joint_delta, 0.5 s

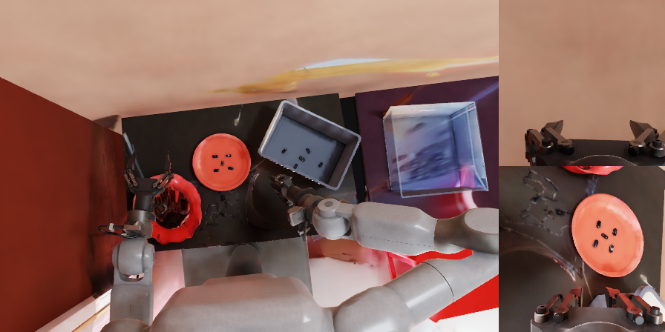R joints 2 21 -91 125 3 -28 -3, 311 -123 145, 38 41 -82, 85 20 49, 31. L joints 98 -74 -34 -129 -10 17 2, 418 210 319, 96 -15 -26, -16 -99 -1, 89. Camera 273 -44 1408, 7 -1 -100, -10 -99 0

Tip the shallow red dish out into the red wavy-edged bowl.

R497565484468451488484499
